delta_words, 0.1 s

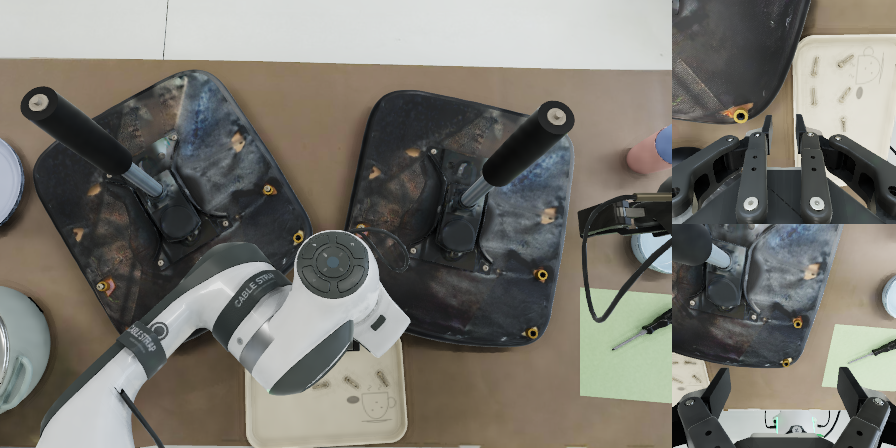R 361 530 75, 2 100 -5, 100 -2 1, 88. L 37 744 -38, 10 98 -18, 1 -18 -98, 26. Camera 874, 1 99 15, 100 -1 0

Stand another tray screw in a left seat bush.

R right 0 L left 20 near 36 tipaway 1 ccw 4 tipleft 15 close 1
